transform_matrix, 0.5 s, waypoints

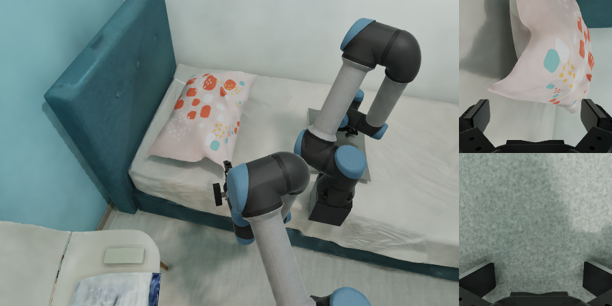R -30 -644 473, 0 0 -100, -100 -3 0, 85. L 454 -228 595, 40 -83 -38, 16 -34 93, 85. Camera 275 479 1679, 14 -59 -80, -97 -23 0
right matrix: 0.025 -1.000 -0.001 -0.030 -1.000 -0.025 0.000 -0.644 0.000 0.001 -1.000 0.473; gripper: 0.085
left matrix: 0.900 0.163 0.404 0.454 0.435 -0.339 -0.834 -0.228 0.001 0.927 -0.376 0.595; gripper: 0.085

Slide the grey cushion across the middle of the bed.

right matrix: -0.001 -1.000 0.004 0.014 -1.000 0.001 -0.003 -0.649 0.003 -0.004 -1.000 0.472
left matrix: 0.900 0.163 0.404 0.454 0.436 -0.337 -0.835 -0.228 0.000 0.927 -0.374 0.595
